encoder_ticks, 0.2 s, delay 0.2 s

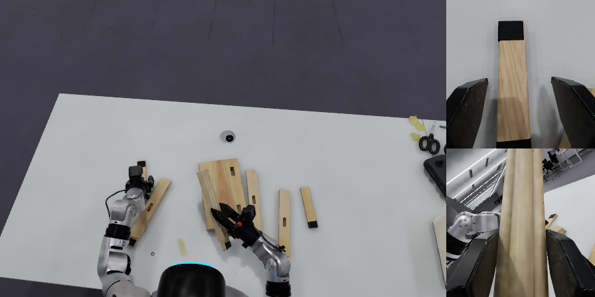R joints 1 -11 -1 -23 54 43 29, 282 -16 147, 57 81 13, 68 -38 -63, 34. L joints -33 35 -10 16 -55 53 27, 409 242 34, 72 13 -68, 18 -98 0, 50. Camera -30 -50 1043, 49 3 -87, 6 -100 0
2057,1920,2031,1787,2659,2535,2381,34,1670,2444,1939,2234,1423,2646,2361,50

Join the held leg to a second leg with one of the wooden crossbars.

2057,1920,2031,1787,2659,2535,2381,0,1618,2430,1906,2370,1483,2566,2295,50
